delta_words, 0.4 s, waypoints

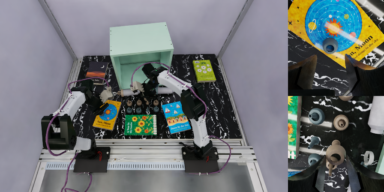R -2 872 504, -47 88 -10, -21 0 98, 37. L -299 878 417, 31 93 17, 50 -1 -86, 53. Camera 957, -2 86 51, 100 2 0

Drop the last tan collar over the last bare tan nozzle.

R left 1 up 2 near 1 tipnear 1 tipleft 1 close 12 L right 2 down 1 tipaway 1 open 1
